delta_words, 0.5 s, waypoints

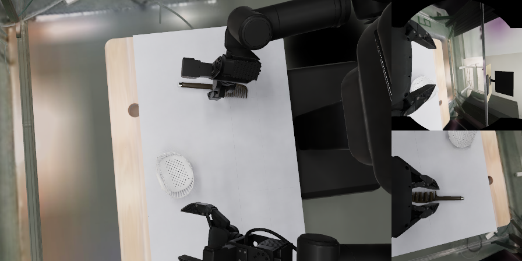R 50 971 208, -20 98 1, 8 1 100, 46. L -48 795 -195, -81 58 5, 6 0 100, 108. Camera 1031, 0 100 7, 100 0 0

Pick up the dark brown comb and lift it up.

R left 20 down 25 away 7 tipright 2 close 10
